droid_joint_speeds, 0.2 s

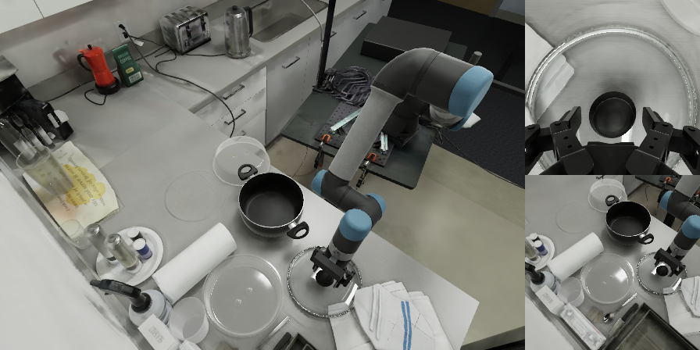R joints -176 -41 94 -155 -90 -1, 694 186 56, 21 1 -98, 9 -100 1, 70. Camera 1086 293 1048, -43 -44 -79, -72 69 0

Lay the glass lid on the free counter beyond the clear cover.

[0.00, 0.00, 0.00, 0.00, 0.00, 0.00, 0.17]
